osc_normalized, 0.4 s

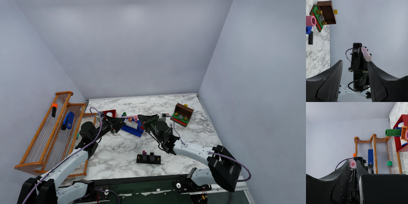R 325 -10 281, 89 46 0, 0 1 -100, 11. L 315 94 260, 67 -74 -4, 4 -1 100, 43. Camera -111 -68 879, 67 -4 -74, -8 -100 -2

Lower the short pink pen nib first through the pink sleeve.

[0.002, -0.003, 0.001, 0.000, 0.000, 0.000, 1.00, 0.001, 0.002, 0.001, 0.000, 0.000, -0.004, -0.04]
